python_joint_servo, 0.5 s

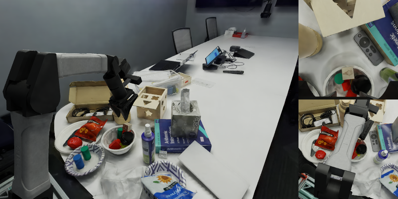R joints 15 113 98 -59 8 13, 391 91 147, 29 -7 -95, 2 -100 7, 44. Camera 60 -347 558, 65 55 -52, 63 -78 -3
arm.servo_j([0.263, 1.980, 1.716, -1.036, 0.138, 0.219])
arm.gripper.move(0.044)

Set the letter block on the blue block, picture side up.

arm.servo_j([0.229, 2.125, 1.887, -1.138, 0.063, 0.149])
